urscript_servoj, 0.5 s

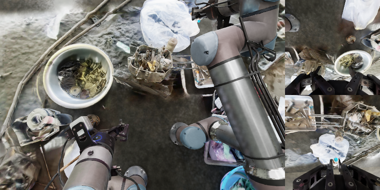R joints -76 -78 -98 -64 88 14, 427 -535 425, 45 -23 -86, 57 82 8, 19. L joints 72 -127 112 -101 -81 -14, 335 37 409, 38 -27 -89, 60 80 1, 87. Camera 277 -51 899, 10 -16 -98, -67 -74 5
servoj([-1.3273, -1.3565, -1.7151, -1.1186, 1.5361, 0.2422]) # right
rq_move(200) # right
servoj([1.2527, -2.2089, 1.9587, -1.7708, -1.4188, -0.2524]) # left
rq_move(1) # left

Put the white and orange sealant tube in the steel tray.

servoj([-1.6348, -1.5436, -1.8537, -0.8460, 1.6759, -0.0429]) # right
rq_move(254) # right
